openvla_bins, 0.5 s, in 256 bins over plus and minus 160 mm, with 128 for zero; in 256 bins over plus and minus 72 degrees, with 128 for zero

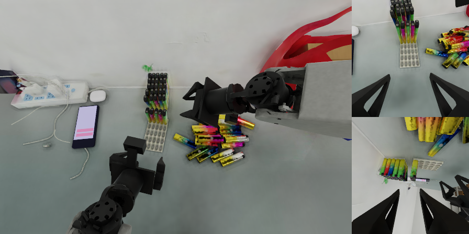R 27 -29 444, -65 5 76, -22 94 -25, 46. L -87 116 460, 16 -31 94, 98 20 -10, 90. Camera 532, -1 -43 -90

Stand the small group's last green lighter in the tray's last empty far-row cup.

done
